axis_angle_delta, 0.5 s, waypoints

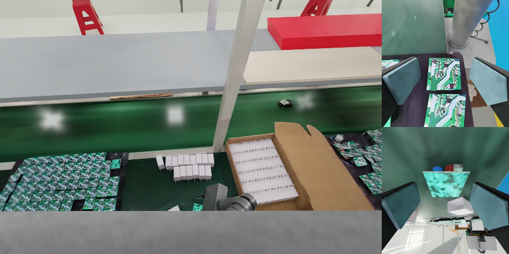R 245 -37 35, 12 49 -86, -97 24 0, 69. L 133 332 35, 0 -60 -80, -100 0 0, 69. Base. Camera 74 1 851, 59 -1 -81, 0 -100 1

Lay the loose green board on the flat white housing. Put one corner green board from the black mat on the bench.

right position: -0.2 0.0 -1.0; rotation: -0.05 1.00 0.07 0.4; gripper: 3.3
left position: 0.0 0.0 -0.8; rotation: -0.55 0.13 -0.82 0.3; gripper: 2.9
